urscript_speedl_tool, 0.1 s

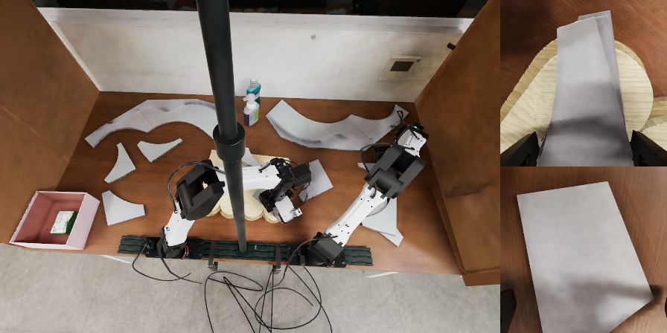R 544 901 485, 1 100 0, -2 0 -100, 94. L 86 855 316, 0 100 1, -85 0 -53, 60. Camera 916, 0 87 48, 100 1 0

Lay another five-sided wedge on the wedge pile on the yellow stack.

speedl(in_tool([-0.008, -0.005, -0.004, 0.00, 0.00, 0.00]), a=5) # right
rq_move(0) # right
speedl(in_tool([0.000, 0.000, 0.000, 0.00, 0.00, 0.00]), a=5) # left
rq_move(202) # left
